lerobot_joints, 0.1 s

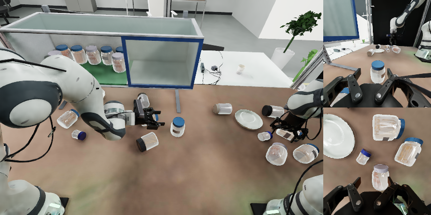R joints 5 -10 -24 -154 -7 137 25, 350 -645 126, -14 2 -99, -61 -79 7, 88. L joints -63 26 23 -131 -140 118 155, 441 18 154, 26 -94 -24, -96 -27 1, 87. Camera -144 34 822, 71 -1 -71, 2 -100 3
{"right_j1.pos": 5.0, "right_j2.pos": -9.8, "right_j3.pos": -23.8, "right_j4.pos": -154.1, "right_j5.pos": -7.1, "right_j6.pos": 137.5, "right_j7.pos": 25.1, "right_grip.pos": 100, "left_j1.pos": -62.5, "left_j2.pos": 25.5, "left_j3.pos": 23.1, "left_j4.pos": -131.3, "left_j5.pos": -140.0, "left_j6.pos": 118.2, "left_j7.pos": 155.3, "left_grip.pos": 99}

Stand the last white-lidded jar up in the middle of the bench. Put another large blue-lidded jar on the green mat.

{"right_j1.pos": 4.6, "right_j2.pos": -4.1, "right_j3.pos": -26.1, "right_j4.pos": -149.0, "right_j5.pos": -1.9, "right_j6.pos": 134.2, "right_j7.pos": 20.4, "right_grip.pos": 100, "left_j1.pos": -64.5, "left_j2.pos": 30.9, "left_j3.pos": 24.8, "left_j4.pos": -126.5, "left_j5.pos": -138.7, "left_j6.pos": 117.0, "left_j7.pos": 153.1, "left_grip.pos": 100}
